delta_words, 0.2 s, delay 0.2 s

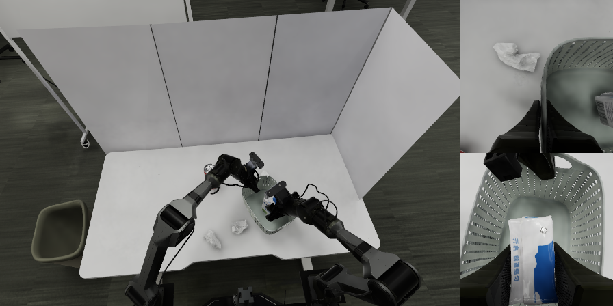R 142 893 382, -36 82 43, 77 0 64, 36. L 80 925 488, 43 89 12, 50 -13 -86, 2. Camera 1074, -2 82 57, 100 2 0

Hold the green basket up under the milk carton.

R right 1 down 32 near 1 tipaway 0 close 36 L left 1 up 2 away 2 tipaway 0 close 2
